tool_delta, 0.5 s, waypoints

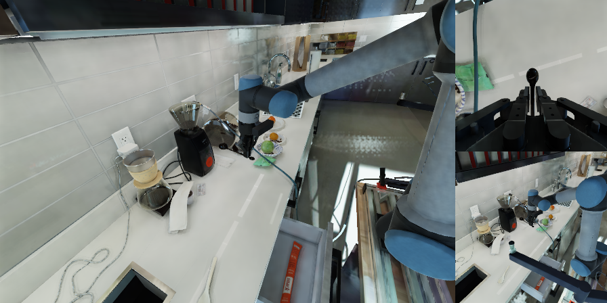R 46 421 631, -5 100 7, -71 1 -71, 9. Camera 591, -5 54 84, 100 8 0

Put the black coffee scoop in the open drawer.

R665564525492513429491
